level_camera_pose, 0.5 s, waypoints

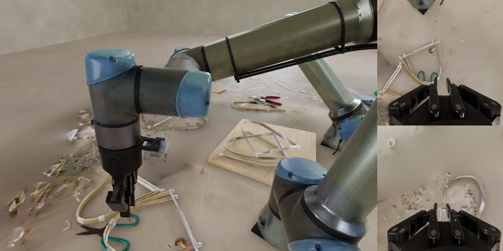R -32 541 1169, 0 100 9, 44 8 -90, 28. L -133 398 362, -5 100 -2, -4 -2 -100, 28. Camera 594, 0 48 88, 100 0 0
R492635542500600509544508410028 L467600340495600498496498400028

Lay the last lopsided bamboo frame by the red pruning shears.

R492644543500600508544507410028
